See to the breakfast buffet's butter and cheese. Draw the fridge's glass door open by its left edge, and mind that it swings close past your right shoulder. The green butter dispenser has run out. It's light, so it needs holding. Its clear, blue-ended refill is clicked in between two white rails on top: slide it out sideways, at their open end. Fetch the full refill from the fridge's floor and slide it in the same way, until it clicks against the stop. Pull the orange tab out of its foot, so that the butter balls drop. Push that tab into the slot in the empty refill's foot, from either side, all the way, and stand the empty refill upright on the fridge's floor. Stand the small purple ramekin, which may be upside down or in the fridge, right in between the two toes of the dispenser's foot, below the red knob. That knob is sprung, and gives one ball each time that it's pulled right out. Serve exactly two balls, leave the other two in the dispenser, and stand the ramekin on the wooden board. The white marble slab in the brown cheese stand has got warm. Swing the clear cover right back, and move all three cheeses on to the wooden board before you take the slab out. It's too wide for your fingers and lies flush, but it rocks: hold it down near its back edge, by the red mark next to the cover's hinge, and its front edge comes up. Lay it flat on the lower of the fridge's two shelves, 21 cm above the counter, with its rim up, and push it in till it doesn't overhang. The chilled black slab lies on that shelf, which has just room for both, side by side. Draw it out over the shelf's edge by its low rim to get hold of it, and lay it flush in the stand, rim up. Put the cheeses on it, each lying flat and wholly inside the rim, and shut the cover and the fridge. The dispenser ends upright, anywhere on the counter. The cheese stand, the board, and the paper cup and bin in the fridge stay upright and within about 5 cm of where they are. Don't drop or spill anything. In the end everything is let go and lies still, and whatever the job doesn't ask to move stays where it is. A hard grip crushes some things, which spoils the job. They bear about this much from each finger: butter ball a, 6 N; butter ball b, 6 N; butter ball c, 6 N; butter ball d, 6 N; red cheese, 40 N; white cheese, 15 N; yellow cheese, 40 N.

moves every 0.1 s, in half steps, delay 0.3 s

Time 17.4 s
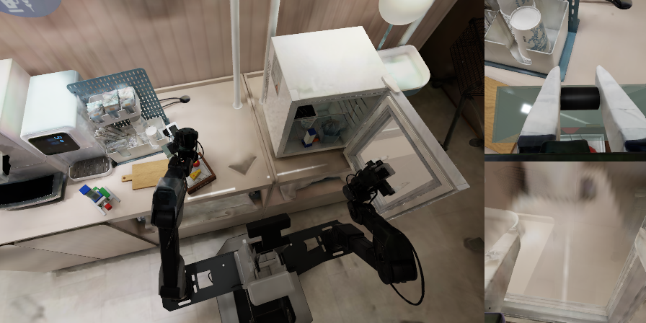C565 R639706342590505542542499409097 L427732393452550573584499555032

L477510525496498499509
L485506510
L494504500499498502520
L494502498498500501520
L498502499498500499512
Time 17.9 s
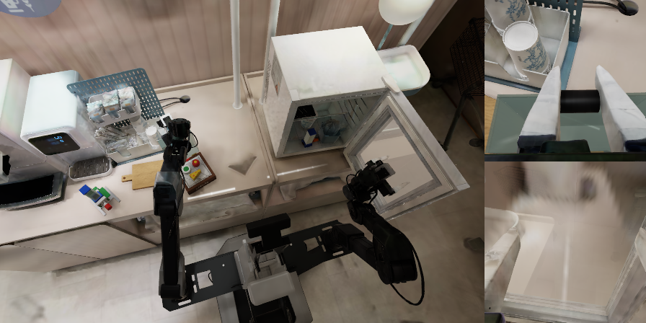C565 R639706342590505542542499409097 L420735403453553571583499555032

hold
L502502499
L502504499
hold
hold
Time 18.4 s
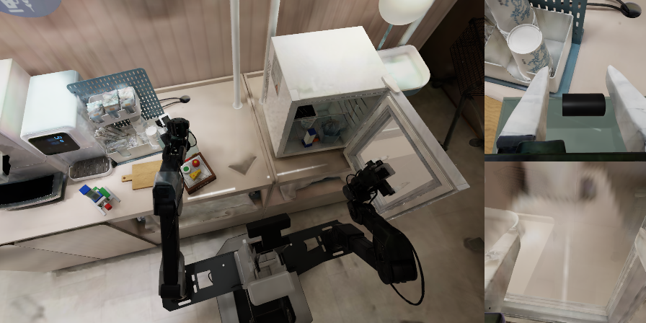C565 R639706342590505542542499409097 L419735403452552571583500556051

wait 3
L507494491
L513488485
L526472466
L536454452502504501500
L536474439487518501500
L529500433475528499500
L520526427466534497500
L515536425464536496500
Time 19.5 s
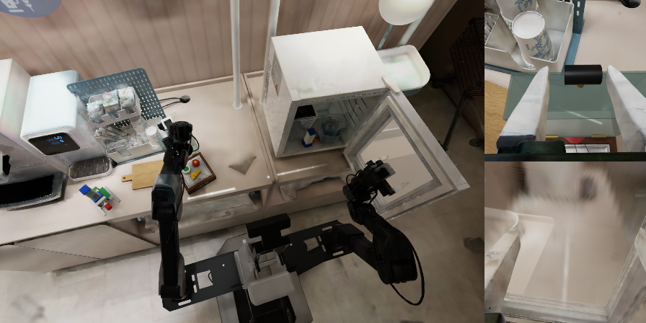C565 R639706342590505542542499409097 L423732396454555570584502554051

L509544432466534495500
L509552438467536493500
L510570449465538490506
L508580455468538489506
L506576464472532488500
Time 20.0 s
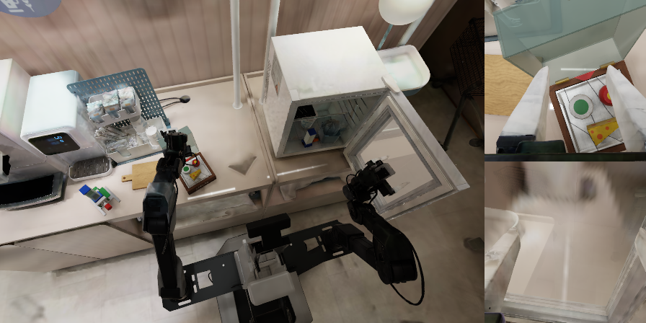C565 R639706342590505542542499409097 L430741379479575562597509522051

L504576470474526489500
L501552482483516493500
L499534489491510495500
L499514496497506497500
L496504499
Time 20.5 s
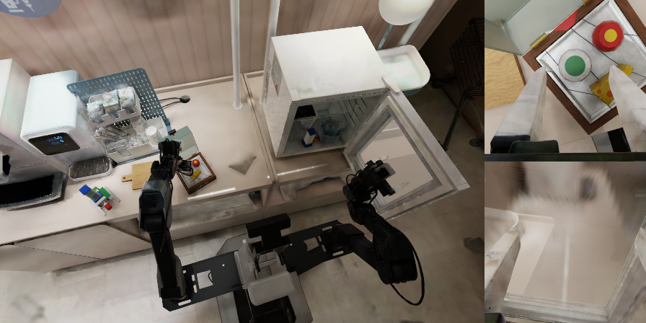C565 R639706342590505542542499409097 L433758370502589545600502491056

hold
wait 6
L501512504
L500524506
L502546509
L503560511
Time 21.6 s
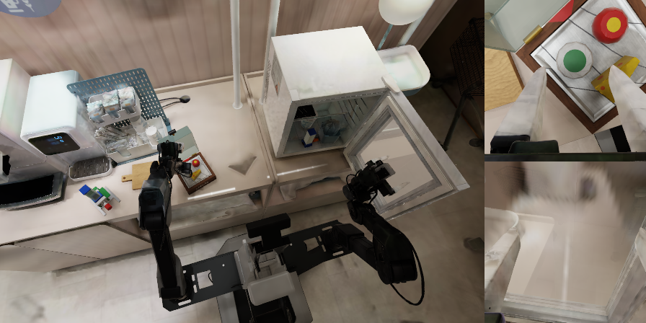C565 R639706342590505542542499409097 L433761369506590543599500487056

L504558509
L505550505
L503526503498500501495
L504510501498500501495
L504498501500500500494
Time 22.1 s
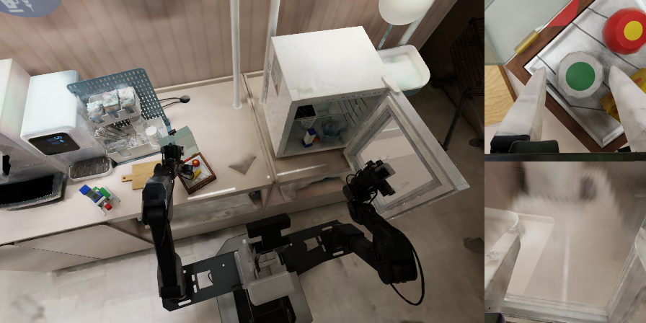C565 R639706342590505542542499409097 L433771372506590542599500487056

L505496504502500501494
L504496501502500501494
L506496502502500501494
L504498501500500500494
L502498501500500500494
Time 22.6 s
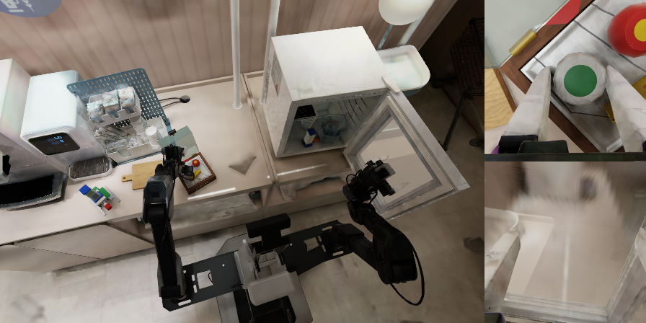C565 R639706342590505542542499409097 L433774372505591541599500488048

hold
hold
hold
L500498500500500500507
hold
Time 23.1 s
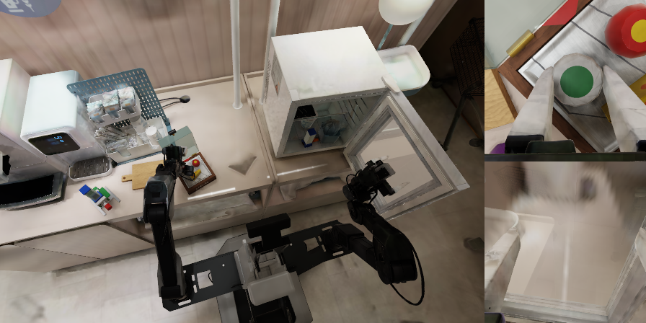C565 R639706342590505542542499409097 L434774372505591541599500488043

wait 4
L500482500
L502464501
L491444493
L482436483
L439472464
L399510453
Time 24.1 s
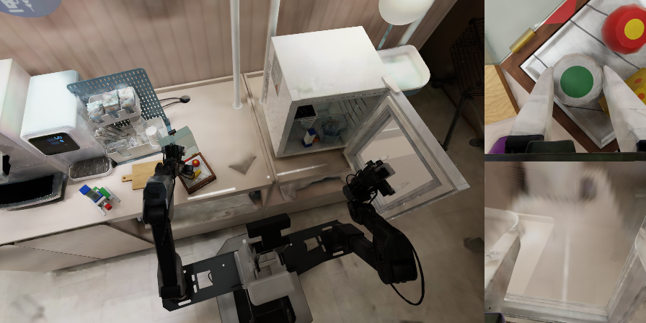C565 R639706342590505542542499409097 L434770371505591540599500488043

L371540462
L369546480
L407554505
L441566511
L481560507
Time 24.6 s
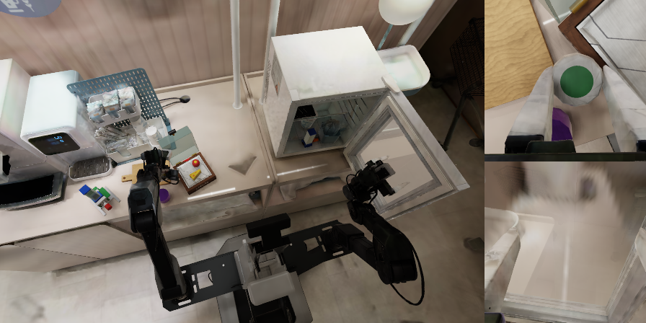C565 R639706342590505542542499409097 L416768364506591542599500486043

L493546502
L494526498
L495514496
L495508496501500498514
L495506496501500498511
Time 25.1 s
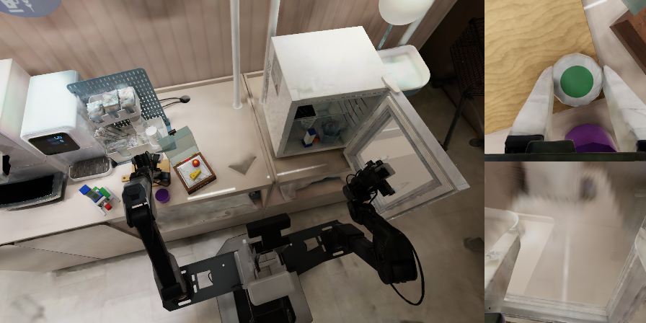C565 R639706342590505542542499409097 L407779366505591542599500488043

L495506496500500500506
L497506497
L497504497
L496504499
L496504499
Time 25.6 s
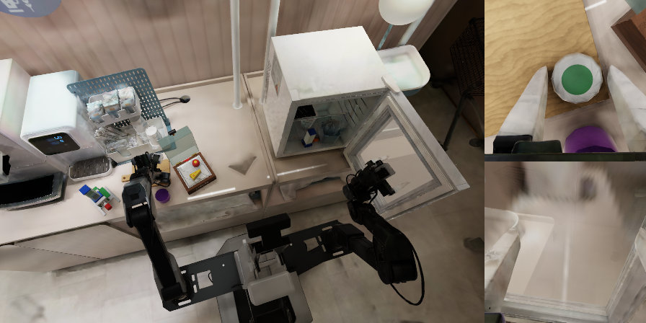C565 R639706342590505542542499409097 L406779366505590542599500487054

hold
hold
hold
hold
L501492498
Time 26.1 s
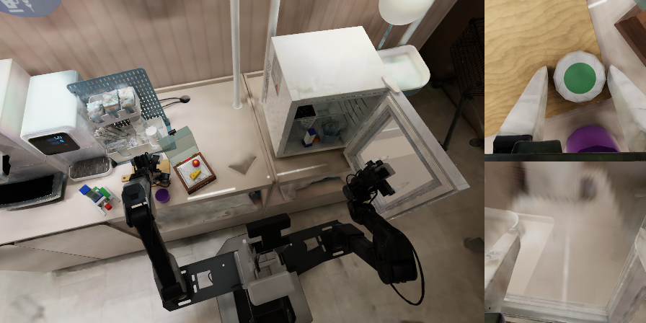C565 R639706342590505542542499409097 L406780365505591542599500487054

L501482496
L500460494
L498440491
L516432502508502500500
L535436508513504499500
L577454521519510497500
L611468533526516495500
L629476536529518493500
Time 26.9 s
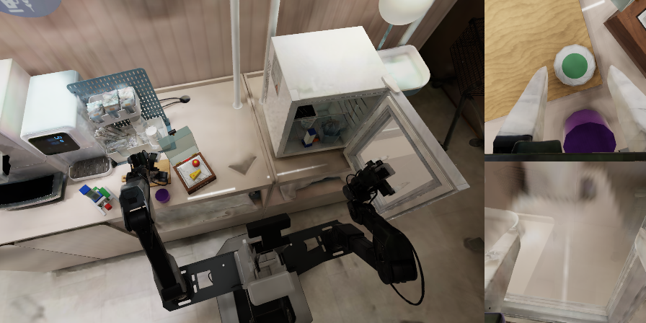C565 R639706342590505542542499409097 L406772364506590542599500487054

L628478533529518493500
L610478529524516494500
L597482525520514495500
L566486516515510498500
L547490509511506499500
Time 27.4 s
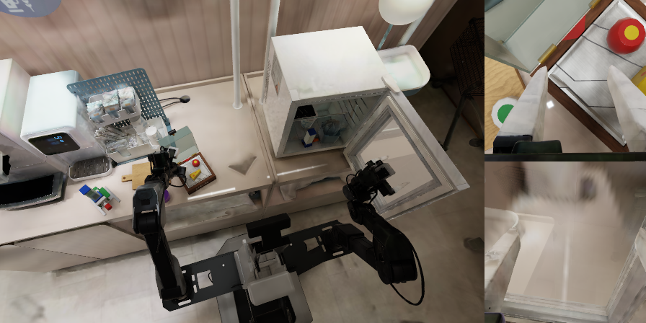C565 R639706342590505542542499409097 L431764373515577561597500476054

L522494502
L510494501
L504496499
L504494499
L504494499
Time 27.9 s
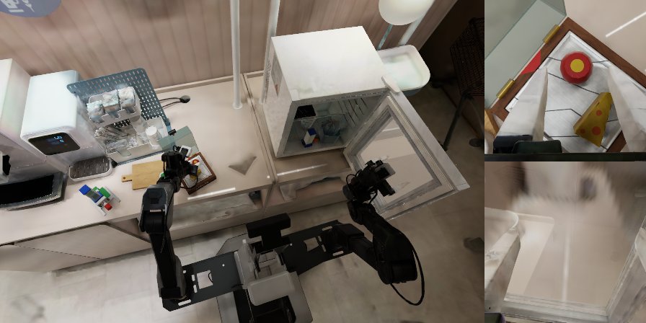C565 R639706342590505542542499409097 L443762376520571567596500471054

L504496499
L504496499
hold
hold
hold
hold
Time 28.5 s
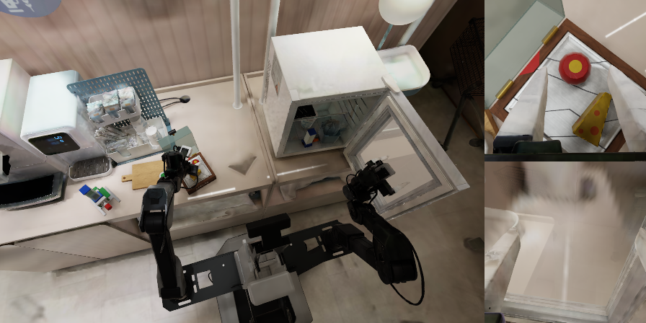C565 R639706342590505542542499409097 L443761376521571568596500471054

hold
L502512507
L503524511
L507544519
L509560521
L507556519498502499494
L506546514498502499494
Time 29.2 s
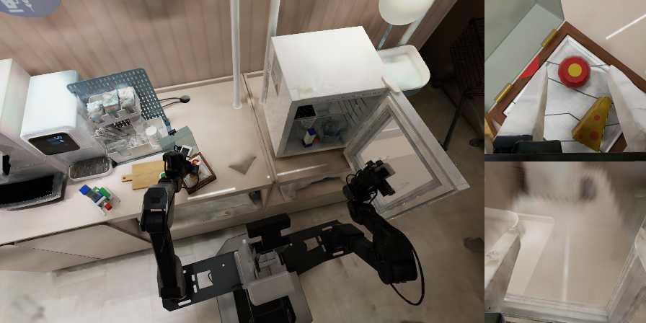C565 R639706342590505542542499409097 L444763377520570568596501471054

L501524511500500500487
L501510504500500500487
L501502502501500498487
L501502502501500498491
L499502502500500500493
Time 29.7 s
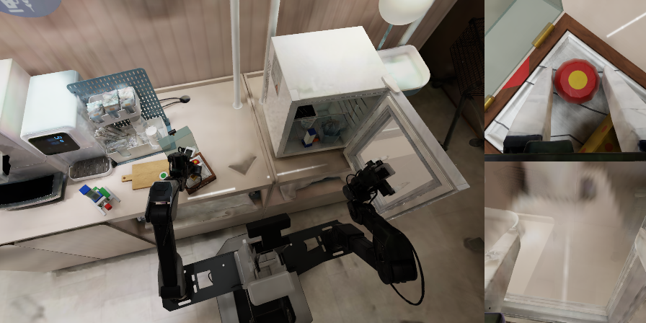C565 R639706342590505542542499409097 L445773380521571567595500470042

L499502502500500500494
L499502502500500500494
L500502500500500500504
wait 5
L500486500
L500470500
L496448491
L492424485
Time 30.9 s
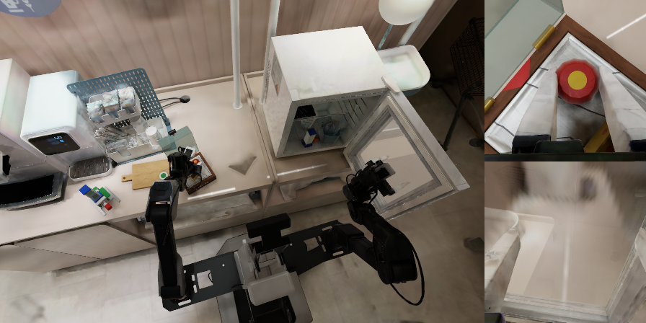C565 R639706342590505542542499409097 L445773381521571568596500471037

L473444449
L455476415
L424510415496498501500
L407518439
L386518479
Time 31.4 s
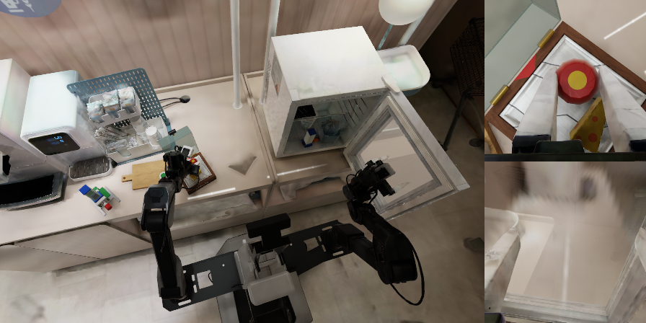C565 R639706342590505542542499409097 L443763374522570568595500469037

L373520500
L381522533
L392522553
L416518578
L431516593
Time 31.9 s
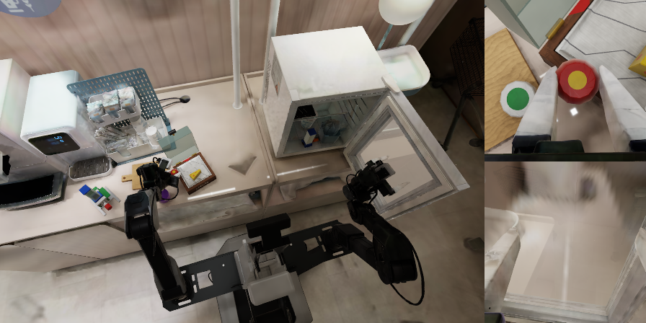C565 R639706342590505542542499409097 L420767366522571567595500469037

L457534567
L474550534
L490548507
L494532500
L496510499502500501507
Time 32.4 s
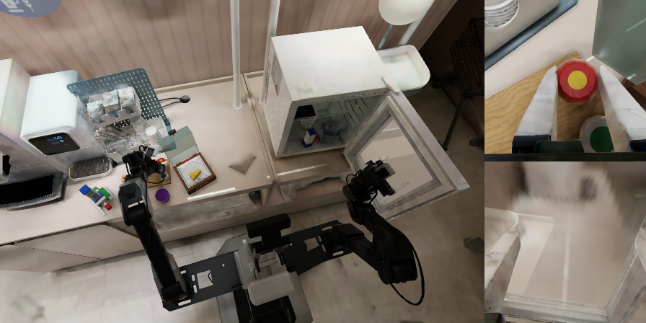C565 R639706342590505542542499409097 L405772382521571567595500470037

L496502499
L496500499500498500514
L496498499500498500511
L496498499502500501507
L496498499
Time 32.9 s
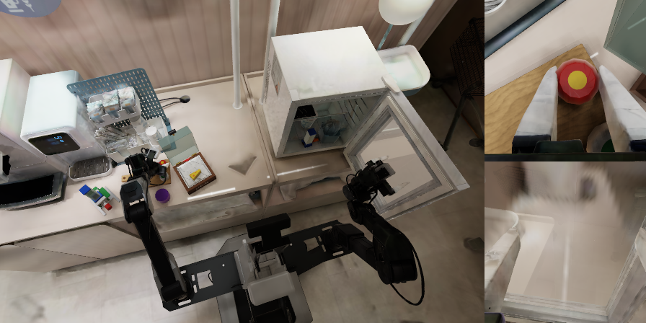C565 R639706342590505542542499409097 L404779383521571567595500470039

L496498499
L496498499
hold
hold
hold
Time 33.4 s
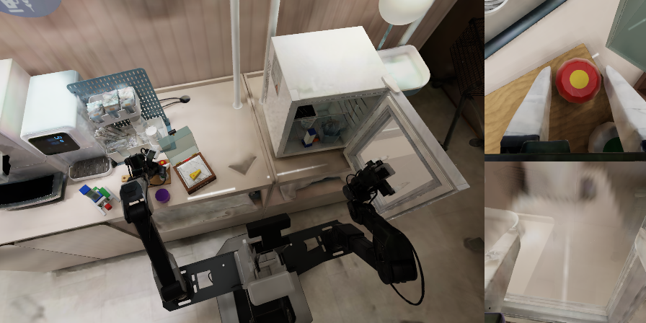C565 R639706342590505542542499409097 L404780383521571567595500470047

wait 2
L499492498
L499482496
L497460489
L496442486
L513440475500506500500
L533446464500512500500
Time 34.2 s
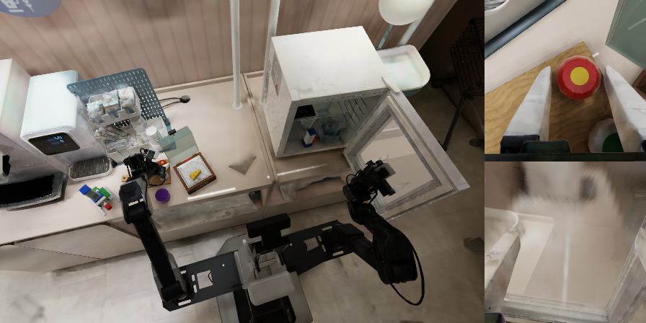C565 R639706342590505542542499409097 L403779382521571567595500470047

L569460446500524500500
L594472437500532500500
L616478441501536498496
L621478446501538498500
L617476460500540500495
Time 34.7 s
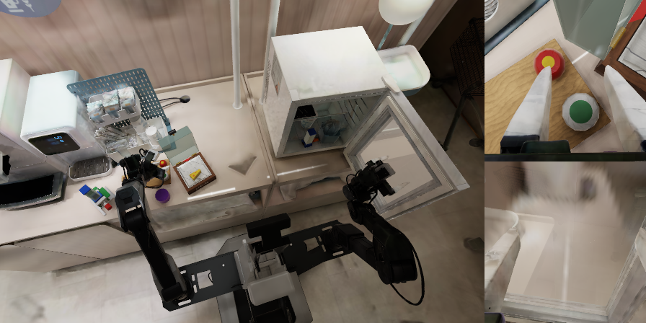C565 R639706342590505542542499409097 L411767373528571564591500459047

L614476471498540499500
L585482484500530500500
L558486491500520500500
L528490495500508500500
L512492501
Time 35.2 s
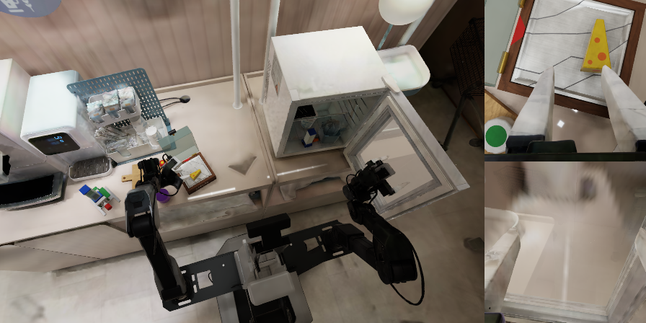C565 R639706342590505542542499409097 L437763362548571552574499433042

L506494502
L504498501
L504498501
L504498501
L504498501
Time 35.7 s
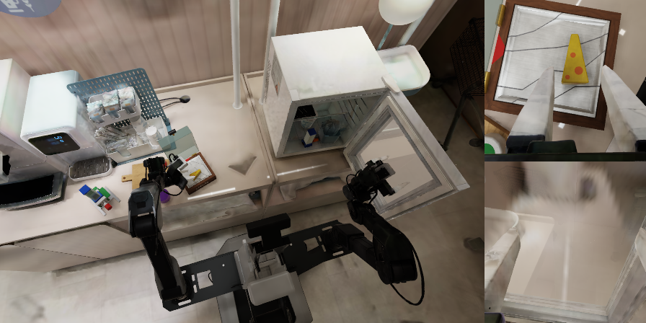C565 R639706342590505542542499409097 L442761361551571549570499428042

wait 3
L505508505
L510520509
L517540515
L520560516
L520562512498502499494
L514554508498502499494
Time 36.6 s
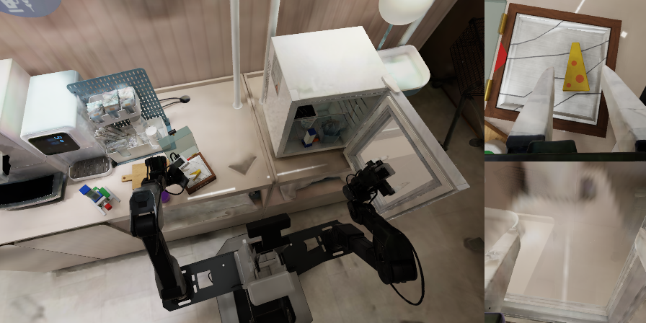C565 R639706342590505542542499409097 L444762363551570550570501428042

L506532502498500499487
L502518499498500501487
L501508498498500501487
L501506498498500499492
L501504498498500499494
